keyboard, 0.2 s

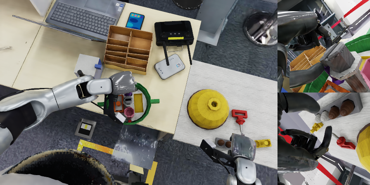R 378 930 50, 20 98 -5, 22 0 97, 35, tips 68 126 82, 21 161 114, 8 114 53, -11 115 52, -33 111 53. L -46 895 279, 16 94 29, -99 15 4, 16, tips 43 -115 88, 16 -135 113, -6 -101 57, -21 -103 55, -45 -99 55. Camera 1002, 0 96 29, 100 0 0

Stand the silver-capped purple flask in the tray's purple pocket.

R> z4 L> f7 x16
